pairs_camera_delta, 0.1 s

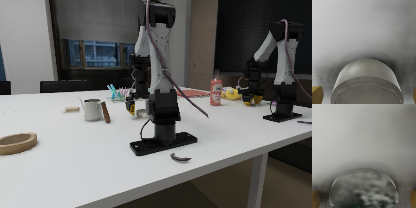R 589 -4 1022, 0 98 20, 86 -10 50, 84. L -63 36 771, 1 98 20, 89 -10 45, 84. Camera 219, 0 -98 -21

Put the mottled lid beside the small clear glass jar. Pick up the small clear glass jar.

R: position x=+0 y=+2 z=-1 rotation rx=-0.4 ry=-0.1 rz=+0.0 grip=-1 | L: position x=-1 y=+1 z=+0 grip=-1
